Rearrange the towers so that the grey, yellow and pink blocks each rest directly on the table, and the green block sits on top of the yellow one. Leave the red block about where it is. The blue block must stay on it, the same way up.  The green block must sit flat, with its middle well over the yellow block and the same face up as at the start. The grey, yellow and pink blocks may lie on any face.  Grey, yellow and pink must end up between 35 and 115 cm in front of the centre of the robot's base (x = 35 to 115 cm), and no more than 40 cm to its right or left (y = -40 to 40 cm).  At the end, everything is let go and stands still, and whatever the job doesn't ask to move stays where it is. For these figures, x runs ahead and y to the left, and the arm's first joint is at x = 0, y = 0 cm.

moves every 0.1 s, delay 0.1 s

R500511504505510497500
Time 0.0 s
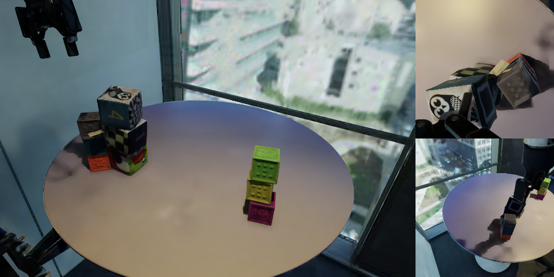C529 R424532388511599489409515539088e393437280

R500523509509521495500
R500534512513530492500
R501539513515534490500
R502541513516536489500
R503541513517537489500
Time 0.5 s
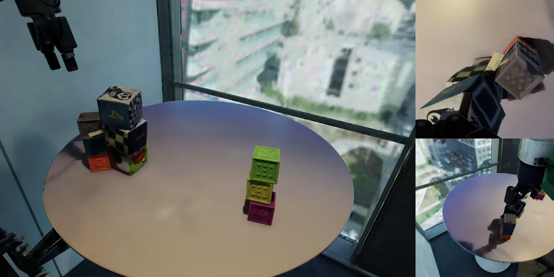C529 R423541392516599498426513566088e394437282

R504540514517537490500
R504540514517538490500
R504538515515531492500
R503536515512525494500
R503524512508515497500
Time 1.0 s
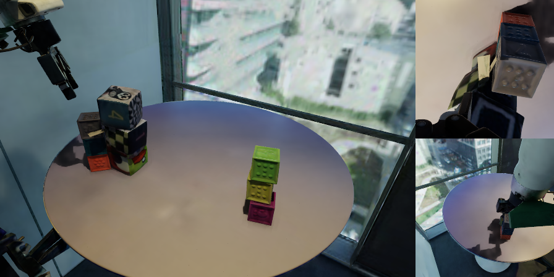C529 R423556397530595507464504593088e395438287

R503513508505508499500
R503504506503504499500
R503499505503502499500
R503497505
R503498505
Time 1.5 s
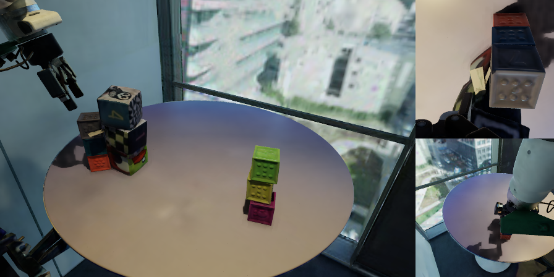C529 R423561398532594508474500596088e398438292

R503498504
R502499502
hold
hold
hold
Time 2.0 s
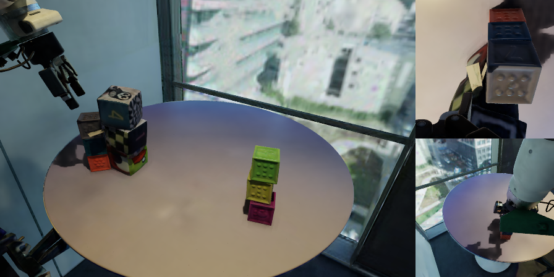C529 R424561399532594510474499597088e398439292

hold
R504507503
R509515505499501500500
R512523506
R512530506
R511531505
R510530502
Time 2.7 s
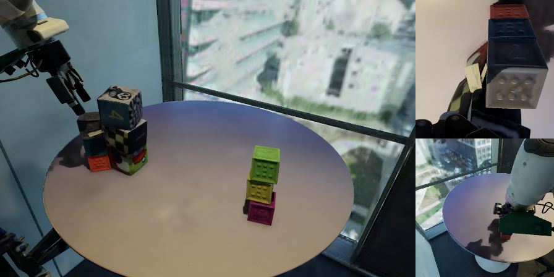C529 R427566400534594509474500597088e401440296

R507524500
R506519497
R504512498
R503506498
R502503499
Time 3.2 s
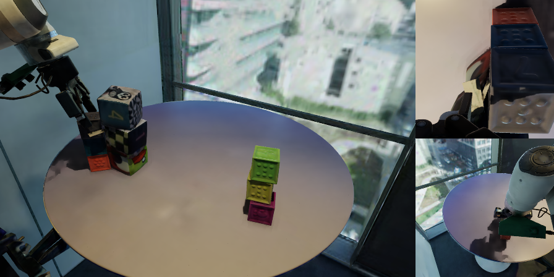C529 R429574400533594509475500597088e405442301

R502501499
R502501499500501500460
R502501499500501500460
R501501499500500500460
R500501499500500500460
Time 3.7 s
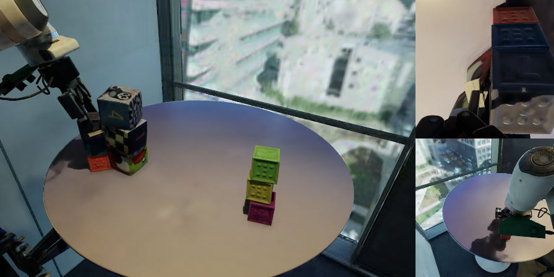C529 R429574400533594509475500597072e405442301

R499501499500500500460
R498501499500500500460
R498501499500500500460
R498501499500500500460
R498501499500500500460
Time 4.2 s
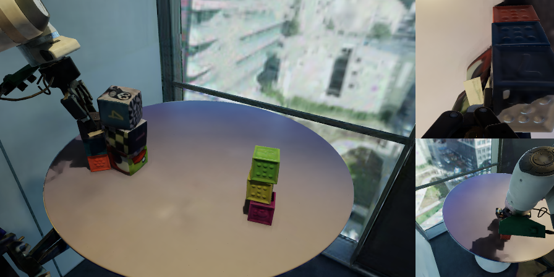C529 R429574400533594509476499597055e405442301

R498501499
R498501499
R498501499
R498501499
R496489498
R494477498
R486464483
R481453468
R482461442
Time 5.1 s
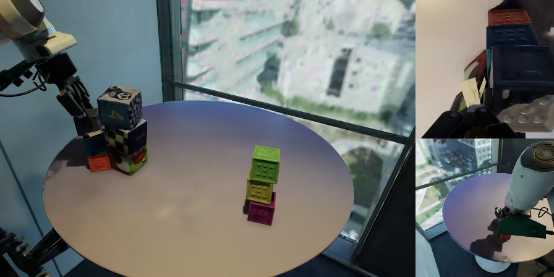C529 R427571400531595510476498597055e403441298

R484473421498499497490
R504491411498499497490
R522503410498499498490
R544511421
R557516432
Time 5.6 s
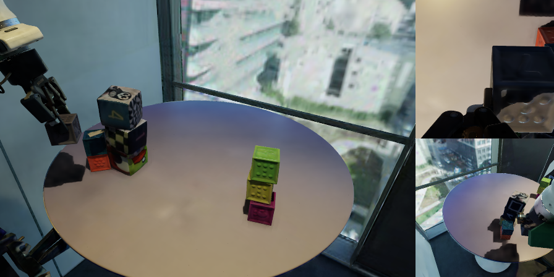C529 R425567376532594508476500597055e391437278

R565519444
R571522451
R574525460
R575529466
R576535477
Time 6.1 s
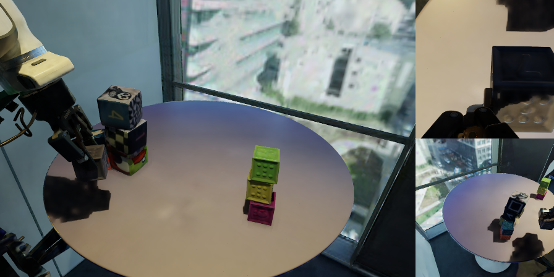C529 R449575356533594509476499597055e393437276

R577540486
R569543496
R563546503
R547545508
R535541510
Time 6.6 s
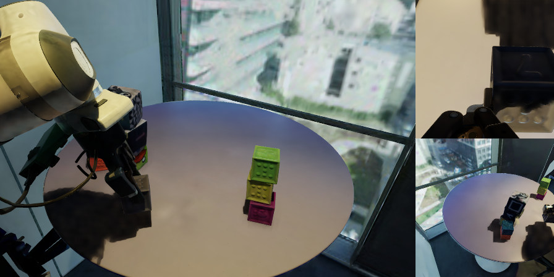C529 R472589348533594508475501597055e415440287

R523533510
R517525509
R514517507
R513511505
R513506504
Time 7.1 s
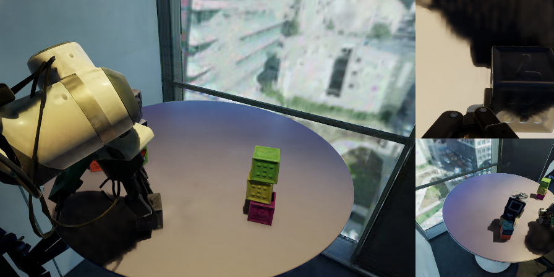C529 R476601350531595508475500597055e430446294

R513505504
R513505504
R513505504
R513505504
R513505504
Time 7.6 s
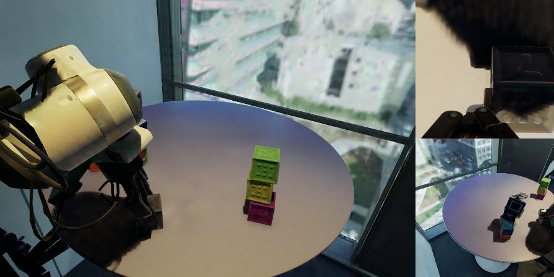C529 R476601349531595509475499597055e431447294

R513505504
R513505504
R513505504
R513505504
R513505504500501499517
R513505504500501499518
R513505504500501499518
R513504504500500499512
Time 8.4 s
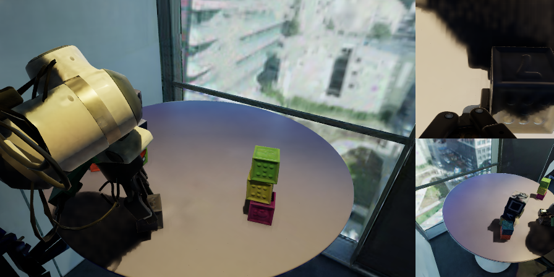C529 R476602350531595509475499597064e431447295

R511501503
R508498501
R504497499
R502496498
R501497497
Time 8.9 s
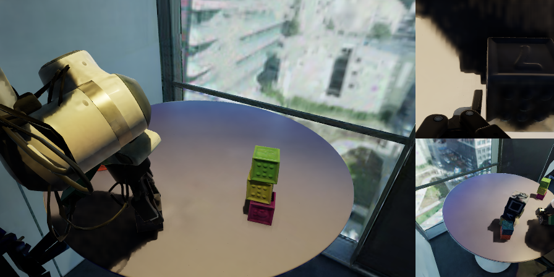C529 R479603351531594509475499597072e434449296

R500497497
R500497498
R499497499
R496490498500500499516
R493483498500500499516
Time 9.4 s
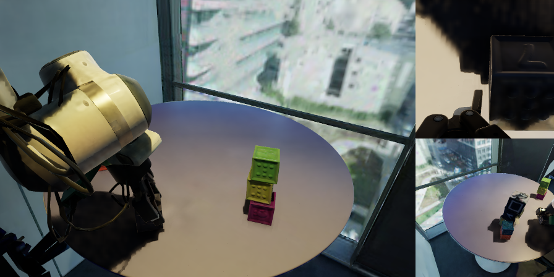C529 R479603351532594509475499597073e433448295

R489472497500500499514
R485464495500500500505
R488454495
R492447495
R513441497500503503500
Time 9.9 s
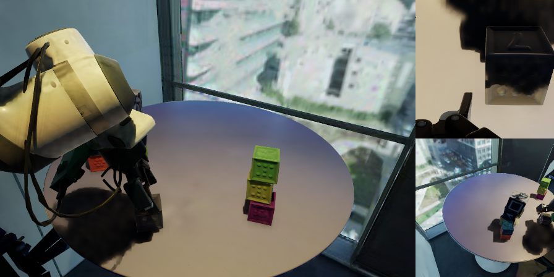C529 R477593351532594509476499597088e425444291

R531439498500507506500
R552446500500512509500
R567451503500516513500
R578456509501518515500
R583461516501519517500
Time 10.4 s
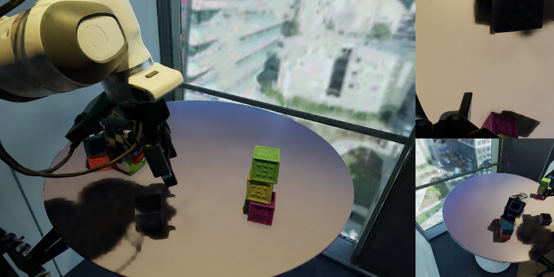C529 R491574351527596504491499600088e413439286

R584469519502518517500
R584478520502518517500
R582486521502517517500
R580491522503516517500
R568503522503512514500
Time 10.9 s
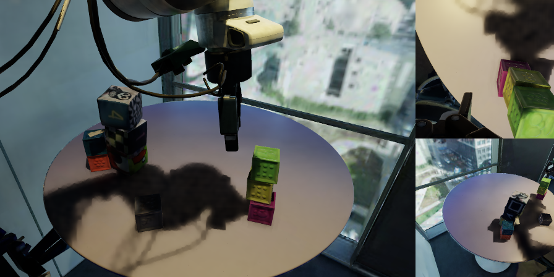C529 R520558353512599499518499598088e425443289

R556513521503509512500
R536517519502505509500
R520515516502502506500
R510511514502501505500
R503506511502501504500
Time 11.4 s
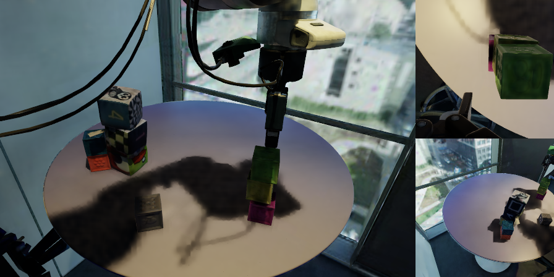C529 R536559357503600498527501596088e440452295

R501504510502500503500
R500504510503500503500
R500505508502500502500
R500505505
R501504502
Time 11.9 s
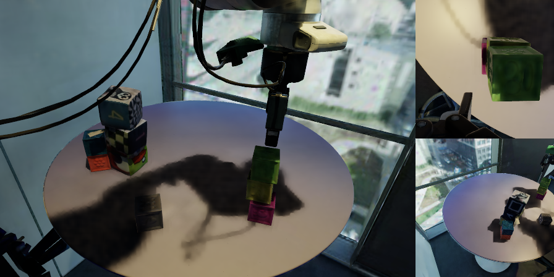C529 R537560359500600500528500596088e442454296

hold
hold
R500498498
R499498499
R499499499
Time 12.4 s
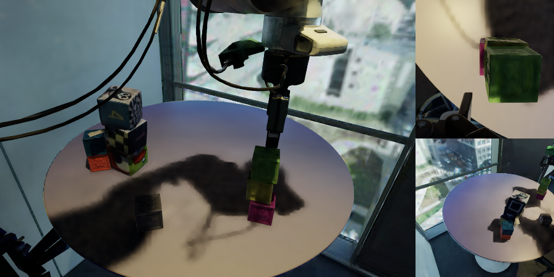C529 R537561360500600501527500596088e443455297

R498499499
R498499499
R499499499
R499499499
R499499499
R499499499
R498499499
R498499499
R498499499
R498499499
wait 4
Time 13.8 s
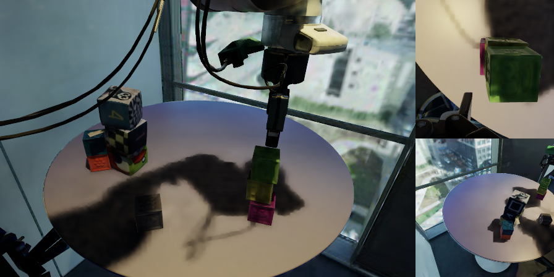C529 R537560360500600500527500596088e442454297

hold
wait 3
R503510502
R505519503
R506528504
R508535505
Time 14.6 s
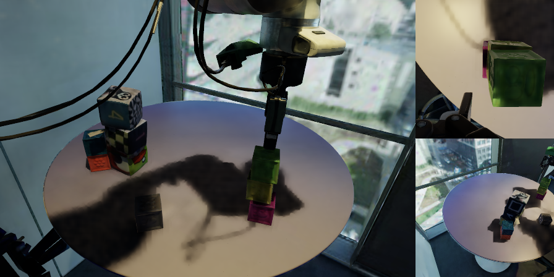C529 R536562359499600500527501596088e443454297

R508537505
R507536504
R505530503
R503524502
R504515502
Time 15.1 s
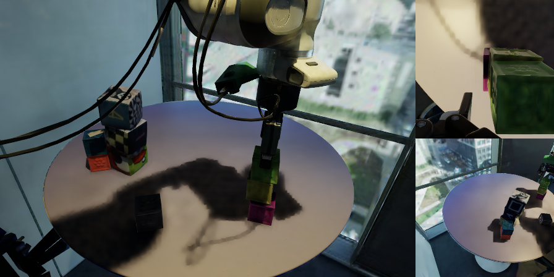C529 R535573359498600500527501596088e446457298

R505509503
R507506504
R507505504
R507505504501500498460
R506505503500500498460
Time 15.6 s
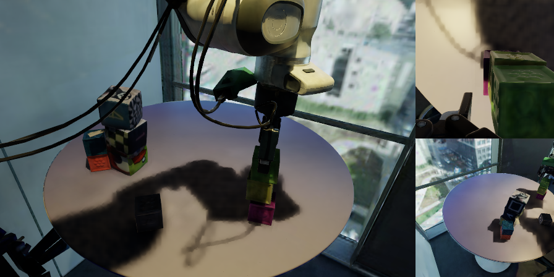C529 R535575359498600500527500596087e446458298

R505505502500500499460
R504503501500500499460
R503501500499500499460
R503500500499500500460
R503499500499501500460
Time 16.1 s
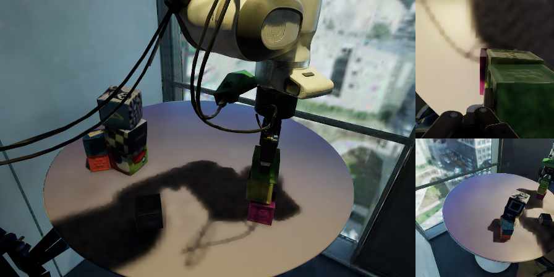C529 R536576359499600501527499596055e446458299

R502499500500501500460
R502500500500501500460
hold
hold
hold
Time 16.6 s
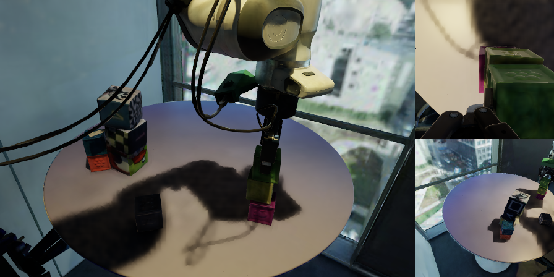C529 R536576360500600501528499596055e446458299

hold
R498487499
R497475499
R475468498
R450464496
R427481495
R411499493
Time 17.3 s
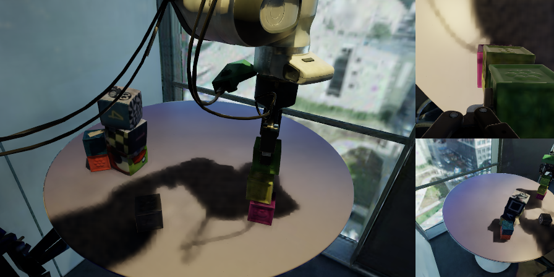C529 R534570360501600501528499596055e443456298

R420530492
R436554491
R457566491
R474568493
R487557495
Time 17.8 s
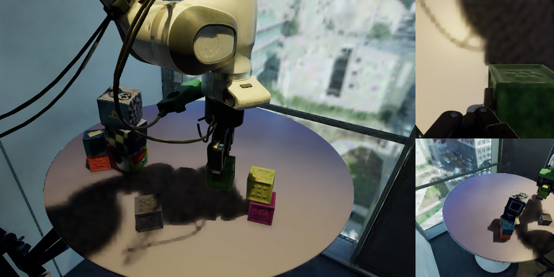C529 R511584359499600500528500596055e437451298

R494547498
R497533500
R497524501
R498515501
R498510501
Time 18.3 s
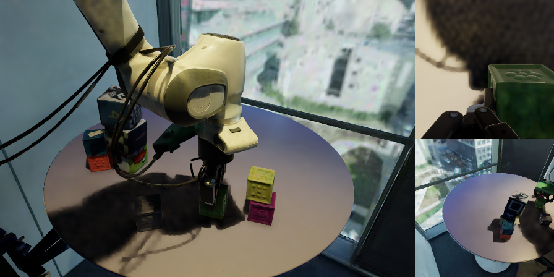C529 R509601358499600500528500596055e443457302

R498506501
R499505500
R499503500
R499503500
R499503500
R499503500
R499503500
R499503500
R499503500
R499503500
R499503500500499499518
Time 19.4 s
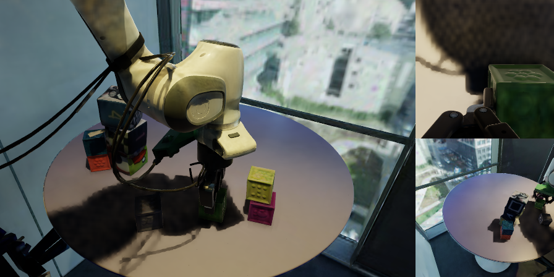C529 R509603358499600500528500596055e444458303

R499503500500499499518
R498503500500500499518
R498502500500500500512
R497500499
R498497499
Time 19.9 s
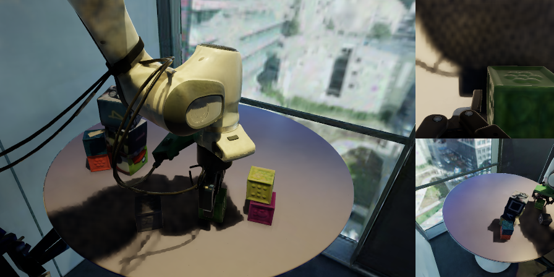C529 R509605358500600500527500596072e445459303

R499496499
R499496499
R499496499
R499496499
R499496499
R498497499
R498482499500500500516
R498467499500500501516
R503445499500500501514
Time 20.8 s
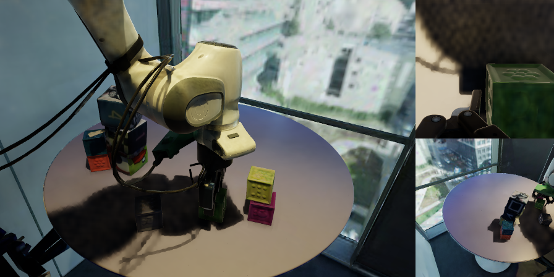C529 R509602358501600501527499596079e443457302

R507428498500500502505
R522425500
R537429501
R552448503501499503500
R563467504501499504500
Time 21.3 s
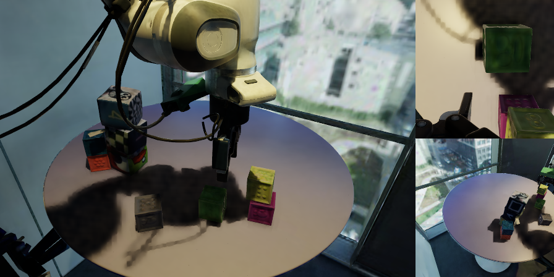C529 R518577358503600499528500596088e436450297

R557493506501499504500
R550512508502499505500
R533521509502498505500
R519520509501498505500
R510513508501498505500
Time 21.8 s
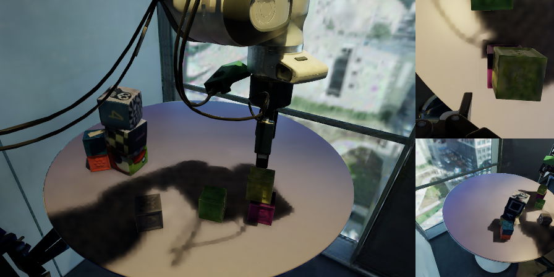C529 R534571358504600499529500596088e442454298

R506507506501499504500
R504504505502499504500
R503504505502499504500
R502505504501499503500
R502505503
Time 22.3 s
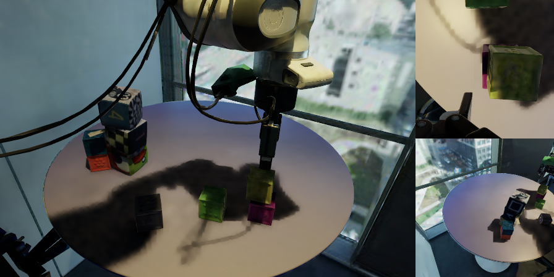C529 R536573359501600500528500596088e444457299

R501504501
R500502501
R500499500
R499498500
R499498500
